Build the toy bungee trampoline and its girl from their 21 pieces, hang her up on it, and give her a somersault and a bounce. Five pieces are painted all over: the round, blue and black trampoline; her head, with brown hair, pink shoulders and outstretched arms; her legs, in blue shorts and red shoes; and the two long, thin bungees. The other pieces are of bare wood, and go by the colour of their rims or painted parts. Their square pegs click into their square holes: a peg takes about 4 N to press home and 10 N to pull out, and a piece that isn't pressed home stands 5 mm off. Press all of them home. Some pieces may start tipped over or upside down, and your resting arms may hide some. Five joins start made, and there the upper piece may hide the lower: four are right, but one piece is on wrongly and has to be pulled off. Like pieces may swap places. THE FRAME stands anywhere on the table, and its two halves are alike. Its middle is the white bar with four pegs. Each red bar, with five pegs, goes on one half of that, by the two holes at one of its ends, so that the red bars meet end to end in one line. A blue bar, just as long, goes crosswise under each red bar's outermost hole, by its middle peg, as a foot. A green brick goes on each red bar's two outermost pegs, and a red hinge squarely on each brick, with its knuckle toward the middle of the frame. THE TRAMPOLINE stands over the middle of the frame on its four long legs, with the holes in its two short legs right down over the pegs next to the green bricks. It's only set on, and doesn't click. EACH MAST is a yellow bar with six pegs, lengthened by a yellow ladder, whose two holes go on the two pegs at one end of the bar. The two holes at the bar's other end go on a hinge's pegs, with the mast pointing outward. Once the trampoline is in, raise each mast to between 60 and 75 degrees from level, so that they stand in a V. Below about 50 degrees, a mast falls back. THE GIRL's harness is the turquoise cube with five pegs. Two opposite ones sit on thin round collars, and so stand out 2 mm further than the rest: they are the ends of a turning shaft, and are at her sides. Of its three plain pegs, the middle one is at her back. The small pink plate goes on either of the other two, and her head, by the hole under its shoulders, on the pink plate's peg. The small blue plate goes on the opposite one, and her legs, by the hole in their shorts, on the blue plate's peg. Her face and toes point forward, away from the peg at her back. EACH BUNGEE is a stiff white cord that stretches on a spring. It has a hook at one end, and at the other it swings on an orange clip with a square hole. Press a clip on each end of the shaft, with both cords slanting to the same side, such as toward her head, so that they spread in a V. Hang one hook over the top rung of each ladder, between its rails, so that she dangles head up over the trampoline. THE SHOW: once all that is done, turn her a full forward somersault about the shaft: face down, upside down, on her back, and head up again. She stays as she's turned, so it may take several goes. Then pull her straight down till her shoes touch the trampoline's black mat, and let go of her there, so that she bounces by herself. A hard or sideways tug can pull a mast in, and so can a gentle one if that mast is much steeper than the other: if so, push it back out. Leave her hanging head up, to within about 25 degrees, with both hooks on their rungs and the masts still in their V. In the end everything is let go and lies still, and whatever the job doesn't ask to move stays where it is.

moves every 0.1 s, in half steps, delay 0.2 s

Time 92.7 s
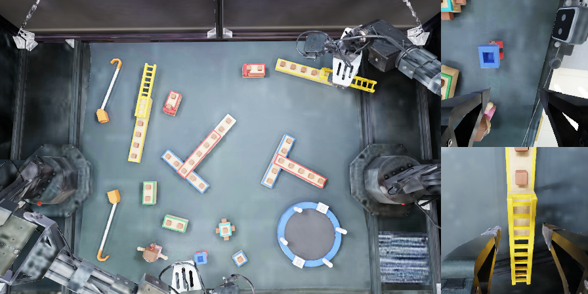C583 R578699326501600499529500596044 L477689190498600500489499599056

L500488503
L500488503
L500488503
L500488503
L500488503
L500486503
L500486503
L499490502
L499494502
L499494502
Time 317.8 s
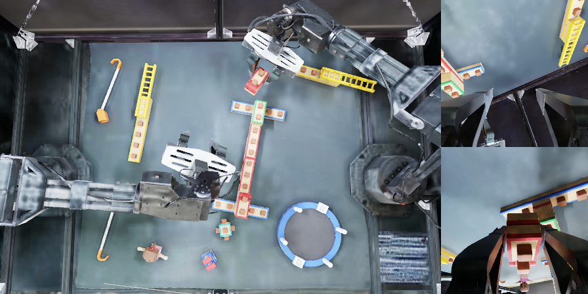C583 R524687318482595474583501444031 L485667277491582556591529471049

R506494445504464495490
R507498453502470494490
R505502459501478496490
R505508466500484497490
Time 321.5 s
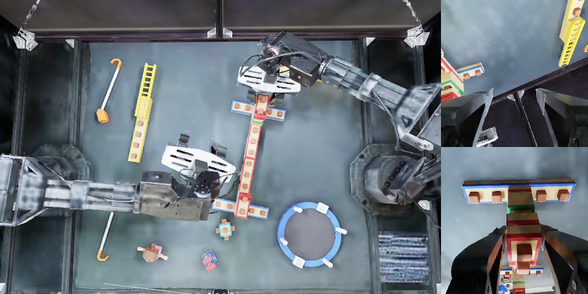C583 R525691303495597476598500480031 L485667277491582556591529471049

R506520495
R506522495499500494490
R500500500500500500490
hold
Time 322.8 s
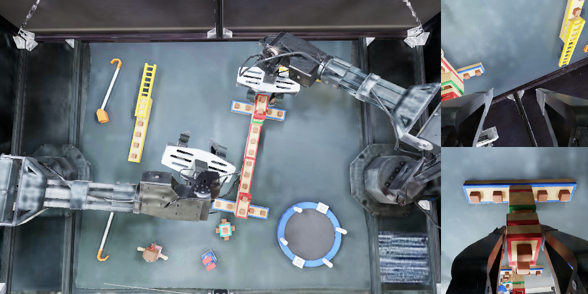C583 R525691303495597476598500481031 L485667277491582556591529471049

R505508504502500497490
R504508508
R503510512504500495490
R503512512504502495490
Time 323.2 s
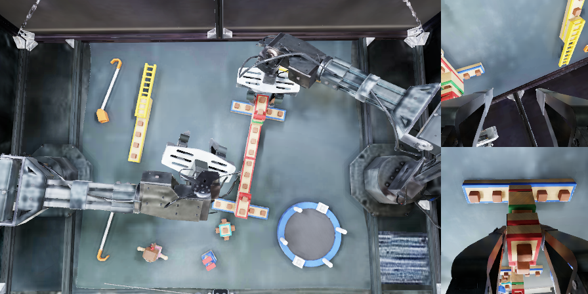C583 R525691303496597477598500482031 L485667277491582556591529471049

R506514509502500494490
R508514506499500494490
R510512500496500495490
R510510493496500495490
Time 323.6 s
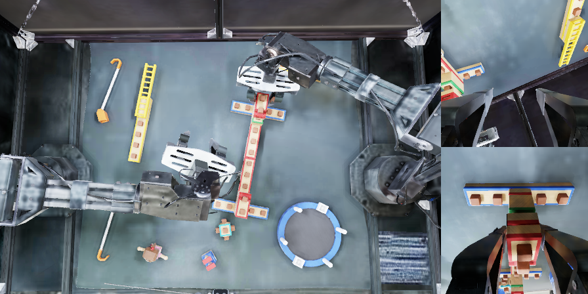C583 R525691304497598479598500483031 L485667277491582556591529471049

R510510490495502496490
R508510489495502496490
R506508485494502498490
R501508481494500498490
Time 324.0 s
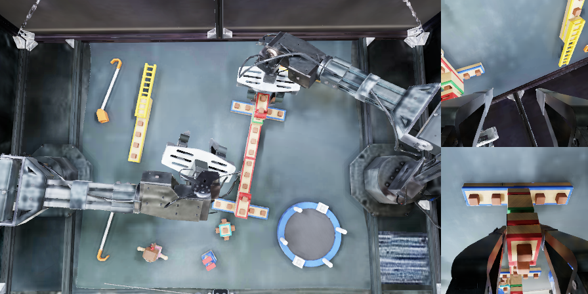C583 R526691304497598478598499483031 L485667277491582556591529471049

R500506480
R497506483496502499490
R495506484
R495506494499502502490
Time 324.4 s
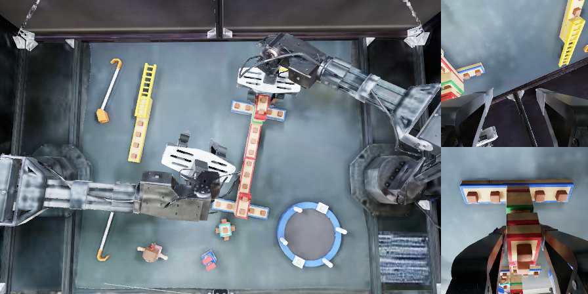C583 R526691303497597477598499482031 L485667277491582556591529471049

R494508501
R495510506501502498490
R498510506
R502510511
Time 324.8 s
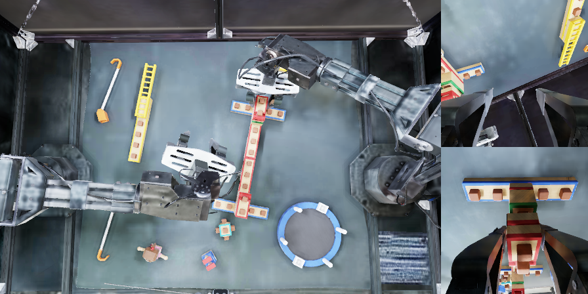C583 R525691302496597477598500482031 L485667277491582556591529471049

R505512514501502496490
R507512515502502494490
R511512513500500493490
R513512509499500494490
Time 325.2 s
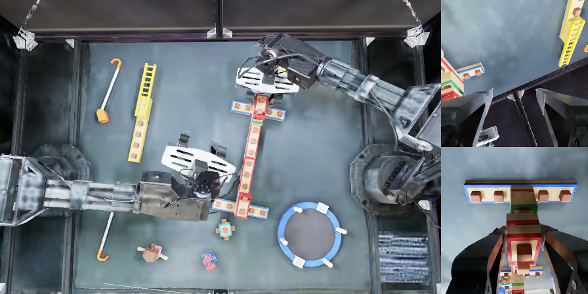C583 R525691303496597478598500483031 L485667277491582556591529471049

R513512502496502495490
R512510494496502495490
R513510489495502496490
R511508488495502496490
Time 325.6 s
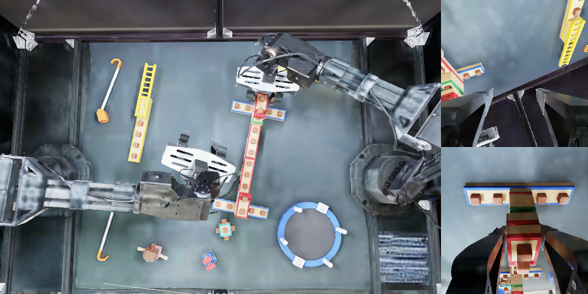C583 R525691304497598479599499483031 L485667277491582556591529471049

R508508486494502498490
R503506482
R500506480496502499490
R495506486
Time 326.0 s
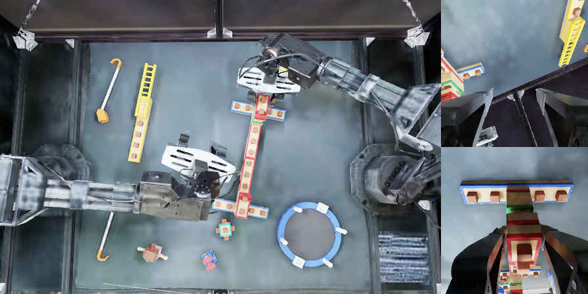C583 R526691303497597477598499482031 L485667277491582556591529471049

R489506492499500502490
R487508493
R492508501
R497510508500502497490
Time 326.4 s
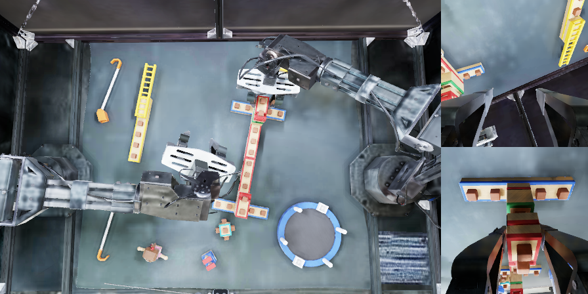C583 R525691302496597477598500482031 L485667277491582556591529471049

R497510510
R503514507
R509518501
R510520500498502496490
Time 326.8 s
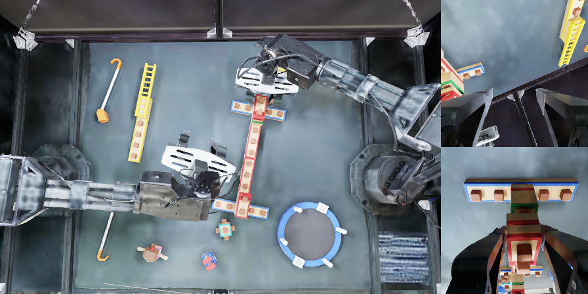C583 R524691303496597477598500483031 L485667277491582556591529471049

R513524502499502494490
R515528503500500493490
R516532505501500491490
R519536509501500491490
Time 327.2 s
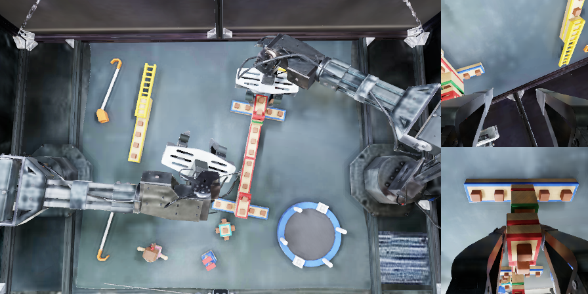C583 R524691303496597477598500483031 L485667277491582556591529471049

R520536510503500490490
R500500500500500500490
R500500500
R503506500
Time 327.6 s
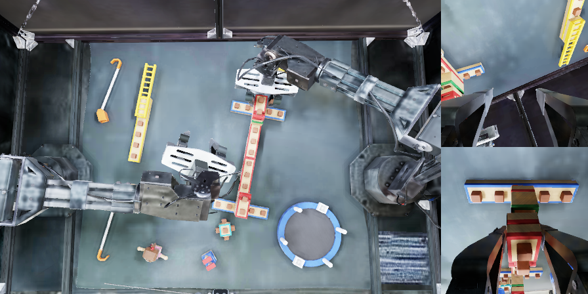C583 R524691303496598479599500483031 L485667277491582556591529471049

R503506500
R506508499499502494490
R506512499499504492490
R510512497500502493490
R515510493499502494490
R512510494
R514510498501502496490
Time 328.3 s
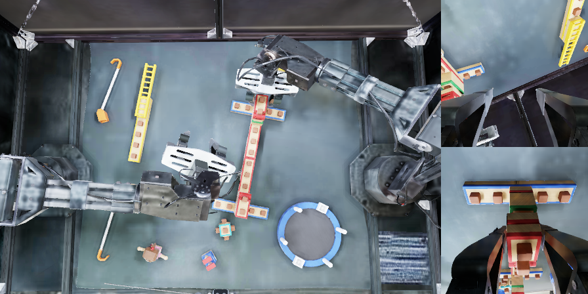C583 R525691303497598479598499483030 L485667277491582556591529471049

R518512503502502494490
R519512509504502495490
R515512506502502494490
R510514507
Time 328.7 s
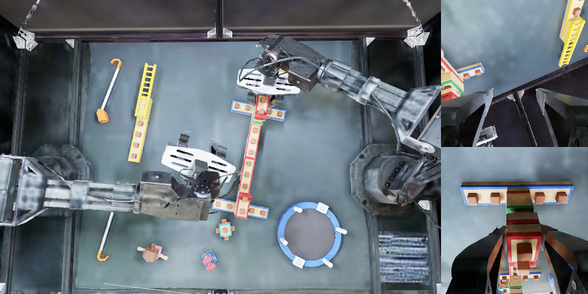C583 R526691303497598480598499483030 L485667277491582556591529471049

R504514508500504497490
R499514504
R494514501497502498490
R493514500496502499490
R492514494
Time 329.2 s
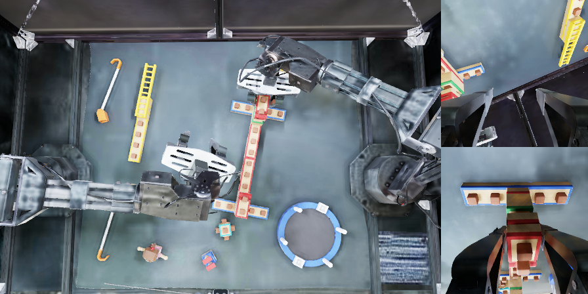C583 R526691303497598481598499483030 L485667277491582556591529471049

R491512489494502498490
R493512490
R501512488
R506510485496500495490
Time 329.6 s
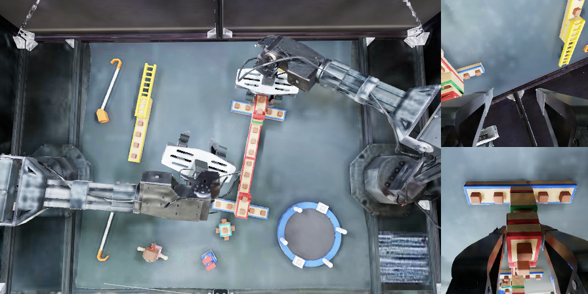C583 R525691303496598480598500482030 L485667277491582556591529471049

R508508486
R513510489499500494490
R516510495500500493490
R517510497502500494490
R516512502502502494490
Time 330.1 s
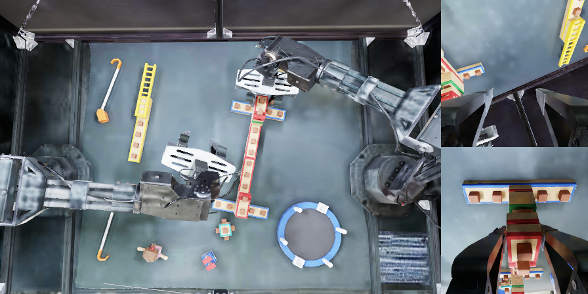C583 R525691303497598479598499482031 L485667277491582556591529471049

R518512506502502494490
R518512506502502494490
R513514509
R506516512500504497490
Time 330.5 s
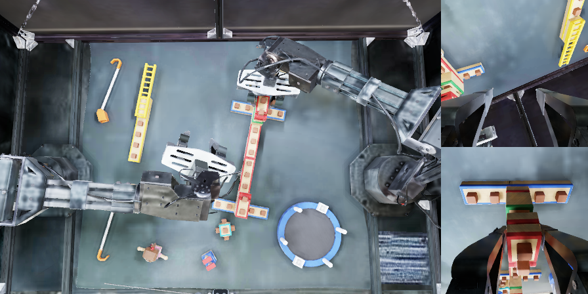C583 R526691303498598481598499483031 L485667277491582556591529471049

R503516512
R501514508
R495514506496504499490
R492514504
R492514497
R491512491496502499490
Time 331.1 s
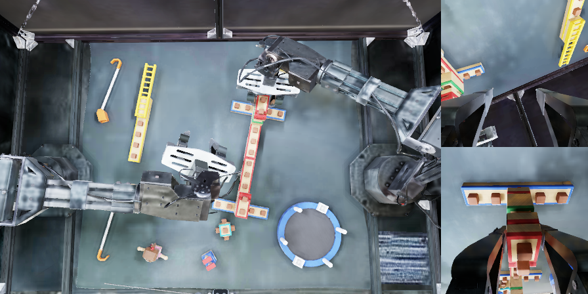C583 R525691303497598481598499482031 L485667277491582556591529471049

R491512489
R497510488495500496490
R503510485496500495490
R503508485
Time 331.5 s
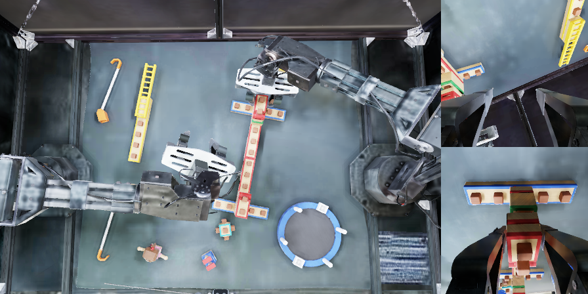C583 R525691303496598480598500482031 L485667277491582556591529471049

R508510489
R515510493499500494490
R517510497500500493490
R519510501502500494490
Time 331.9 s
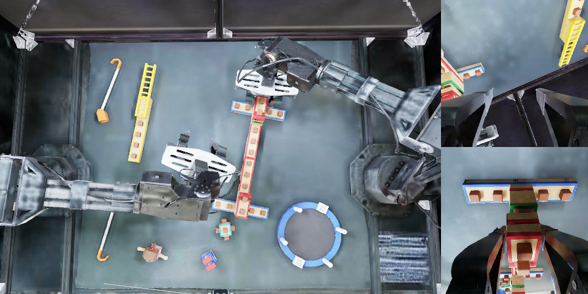C583 R525691302497598479598499482031 L485667277491582556591529471049

R520510507
R520510510
R513510512501502496490
R510514517
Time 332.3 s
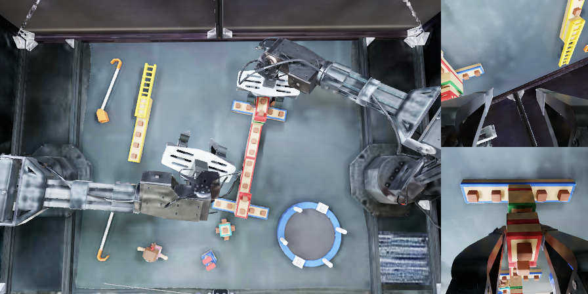C583 R526691302498598480598499482031 L485667277491582556591529471049

R509512519
R508516513
R505518506498504499490
R502522501
R502522501497502498490
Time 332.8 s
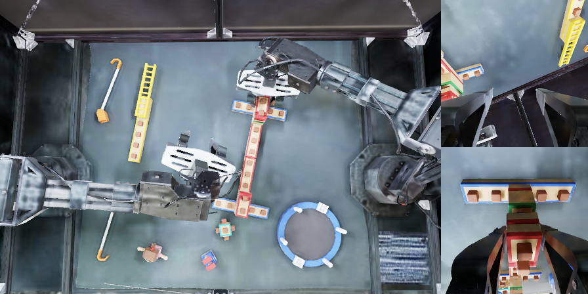C583 R526691302498598481598498483031 L485667277491582556591529471049

R506524502
R509526501499500494490
R512528504500500493490
R515530503500500493490
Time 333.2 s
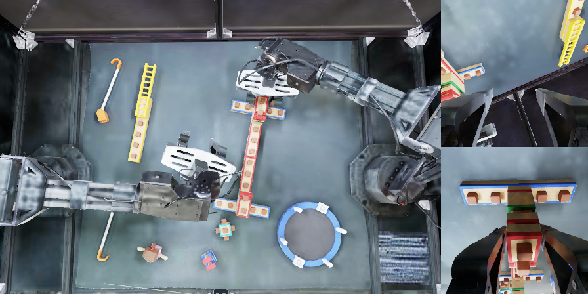C583 R525692303497598481598499482031 L485667277491582556591529471049

R516532505499500492490
R520536507500500490490
R521538508501498488490
R523538509501498488490
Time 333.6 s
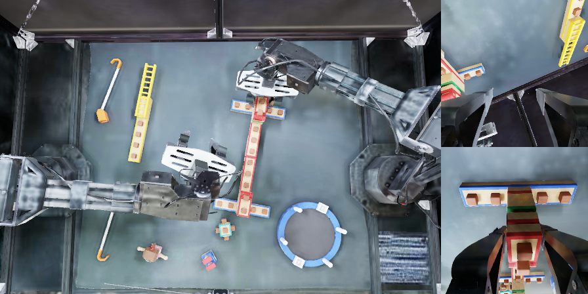C583 R525693303498598481598499482031 L485667277491582556591529471049

R525540510501498488490
R529540511502498487490
R527538510502498487490
R500500500500500500490
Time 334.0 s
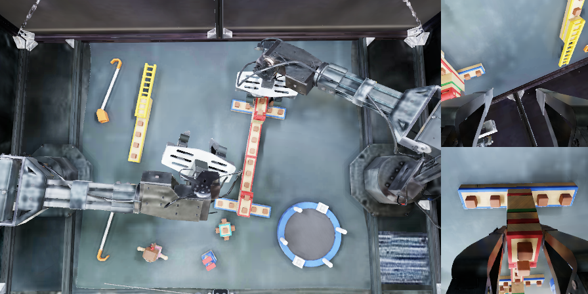C583 R525694303499598482599498483030 L485667277491582556591529471049

R500500500
R504506501
R504506501
R512516504502500494490
R519526509503498490490
R525534510504496488490
R531540512505496484490
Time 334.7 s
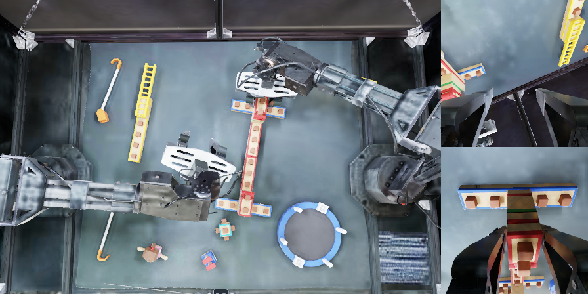C583 R525694303499599484599498484030 L485667277491582556591529471049

R532544514505496484490
R534544515502498484490
R532542514501500486490
R532542514501500486490
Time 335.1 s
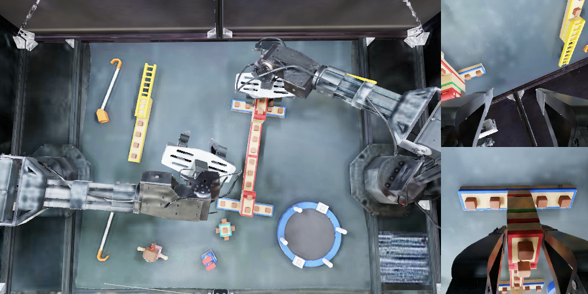C583 R525694304501599486599498487030 L485667277491582556591529471049

R523530509497502490490
R516520505496504495490
R509510501494506498490
R501500498492508501490
R502502497492506501490
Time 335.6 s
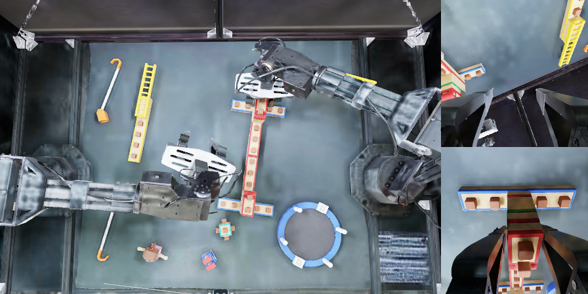C583 R525694304501599487599498487030 L485667277491582556591529471049

R502504497494504501490
R501504498496502499515
R501506498496504499515
R504506498497502498512
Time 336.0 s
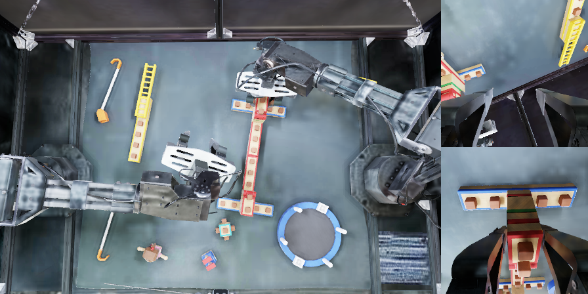C583 R526694304500599485599498485031 L485667277491582556591529471049

R503506500
R502506501
R502506501
R503506500
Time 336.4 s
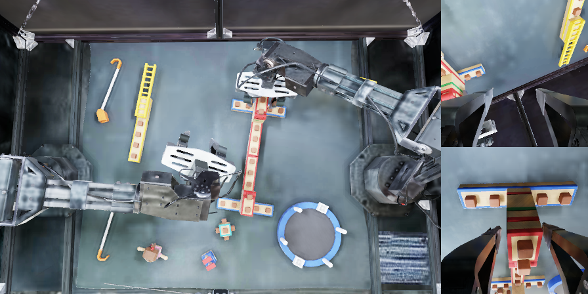C583 R526694303500599484599498485044 L485667277491582556591529471049

R503478507
R502450511
R511416498500500497500
R523390482501498496500
R529382457500490493500
R530388438501482488500
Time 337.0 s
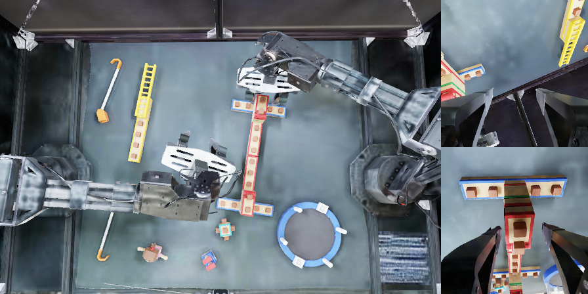C583 R527685303502598483599496486044 L485667277491582556591529471049

R528402417501472486500
R527410408501466486500
R526424410502460487500
R526436413501458488500
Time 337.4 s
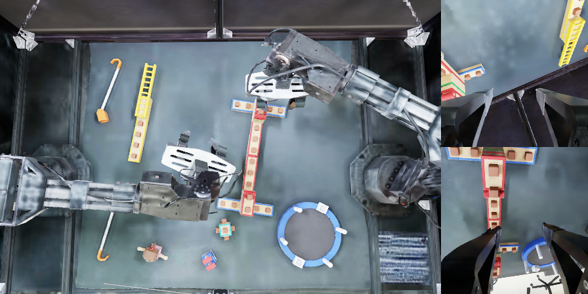C583 R532666293510598484599489498044 L485667277491582556591529471049

R524448419501458488500
R522456425501458488500
R514474451500472493500
R512478452500472493500
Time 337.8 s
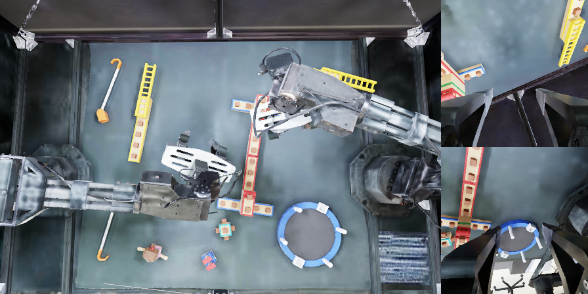C583 R537655278521597488596482523044 L485667277491582556591529471049

R516476447500468493500
R517474436500460493500
R517476433500456493500
R516480440500456493500
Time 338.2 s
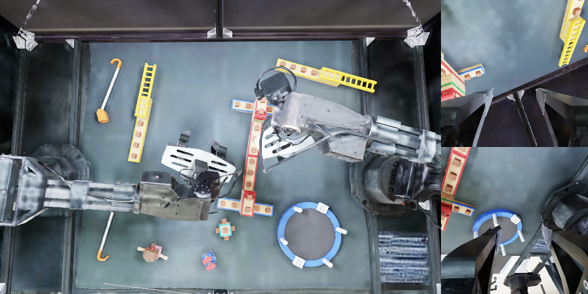C583 R540651269527596493588478542044 L485667277491582556591529471049

R517482443499456492500
R516486445497456493500
R516488445497458493500
R514492446499458494505
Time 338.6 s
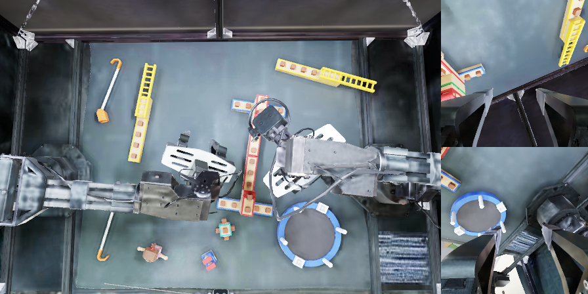C583 R542647259531595500575476562044 L485667277491582556591529471049

R513494448499458494505
R513496448497456493500
R514500451497456493500
R512502452497456493500
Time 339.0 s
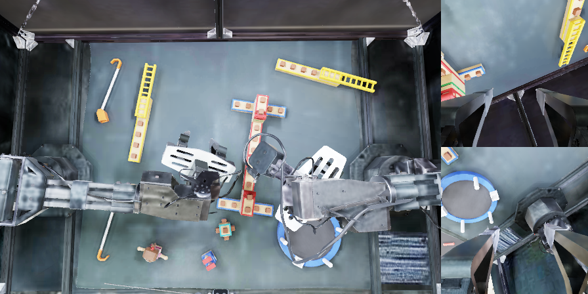C583 R545645249532594508552476582048 L485667277491582556591529471049

R514504451497458493500
R512508452499458492500
R512510452499456492500
R512514452497456490500
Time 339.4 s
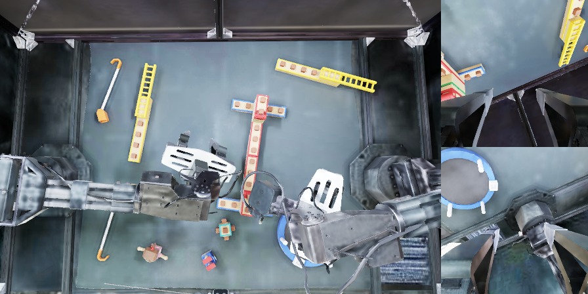C583 R546644240531594514527477593048 L485667277491582556591529471049

R512518452497458490500
R510522453497458490505
R508524451497456490505
R506530450497456490500
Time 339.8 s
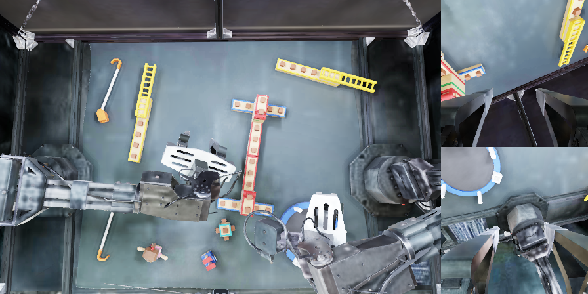C583 R549645232529594520500479598049 L485667277491582556591529471049

R506532450497458490500
R505536449497458490500
R505538449497456490500
R506542448496456492500
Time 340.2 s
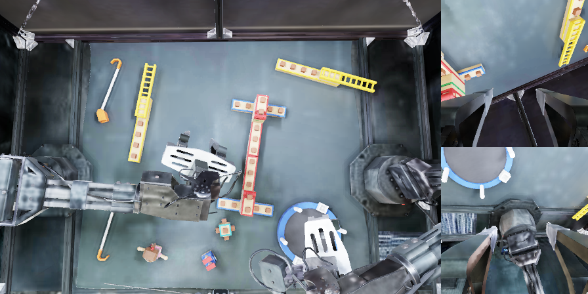C583 R550647225526594523476483596053 L485667277491582556591529471049

R504548446496456492500
R503552445496458492500
R504556444496458492500
R504564444496458492500
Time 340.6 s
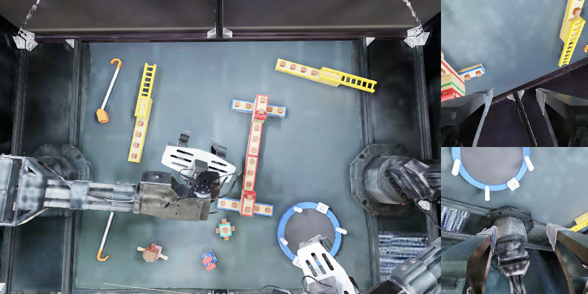C583 R550653215520594526448488585053 L485667277491582556591529471049

R502572442496456492500
R501578444496460492500
R500582448496464492500
R501574458497472493500
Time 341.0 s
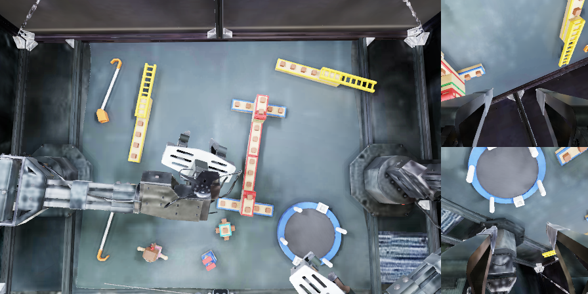C583 R550662205516595527427493568053 L485667277491582556591529471049

R500578466496478495500
R501584468496480495500
R500586470496480495500
R504566478499486494500
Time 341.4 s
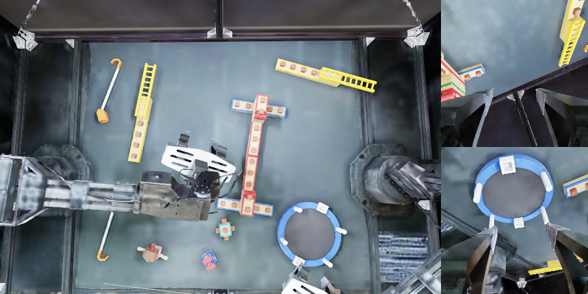C583 R549672199512596526417496556053 L485667277491582556591529471049

R506558485499492494500
R506556492501494496500
R506556495502496494500
R506548495502496494500
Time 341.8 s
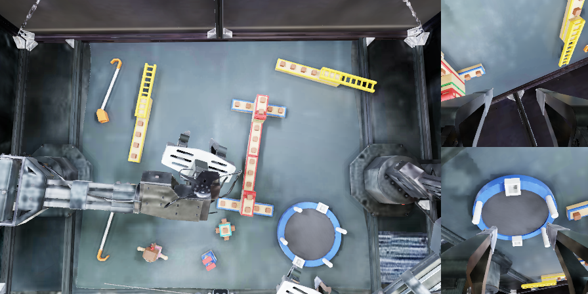C583 R547682195511597524413498549053 L485667277491582556591529471049

R508542496502496494500
R507536497
R508534499
R510532500
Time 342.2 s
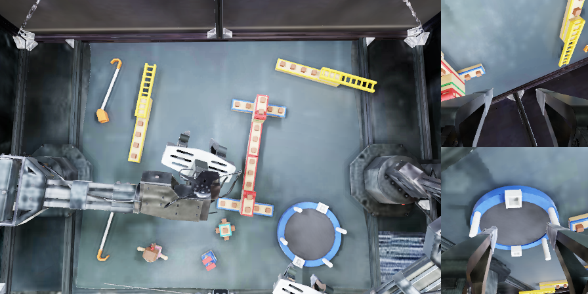C583 R547688194511597523412499547053 L485667277491582556591529471049

R510532500
R510530500501498496500
R508526499
R509520501
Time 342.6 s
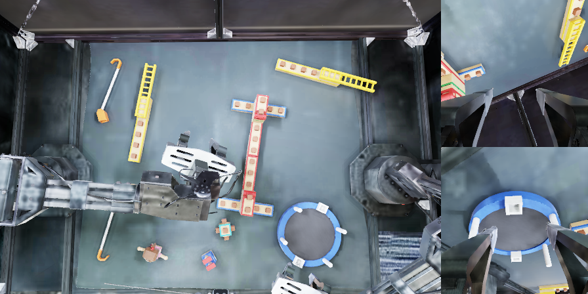C583 R547692194511597523411499546053 L485667277491582556591529471049

R509516501
R510514503504500495500
R509514501
R509514501
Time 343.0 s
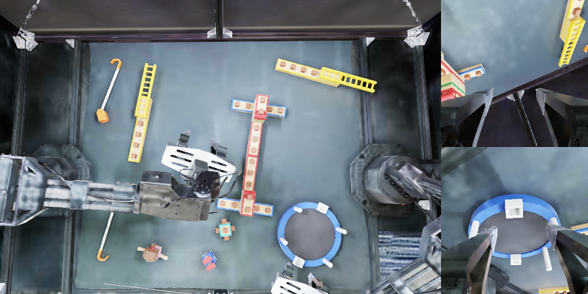C583 R547693194510597522411499545053 L485667277491582556591529471049

R509514501
R509514501
R509514501
R509510501
R509508501
R509508501
R507508500
R507508500
R507508500
R507508500
